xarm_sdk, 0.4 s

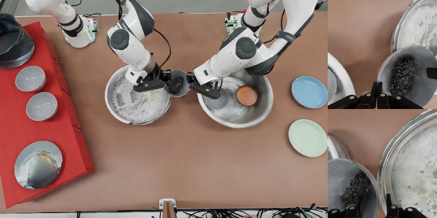R 438 1 219, 0 38 -92, 1 -92 -38, 36. L 457 132 229, -11 -34 -93, -27 -89 36, 4. Camera 850 1 1046, -33 0 -95, 2 100 -1
right.set_servo_cartesian([437.8, 1.0, 219.3, -157.5, -0.1, 0.8])
right.set_gripper_position(349)
left.set_servo_cartesian([457.0, 131.7, 228.6, 159.2, 0.2, -17.0])
left.set_gripper_position(43)

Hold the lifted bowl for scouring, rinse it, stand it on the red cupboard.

right.set_servo_cartesian([436.4, -1.1, 218.2, -157.0, 0.1, 1.1])
right.set_gripper_position(344)
left.set_servo_cartesian([457.0, 131.9, 228.6, 159.3, 0.1, -17.0])
left.set_gripper_position(0)
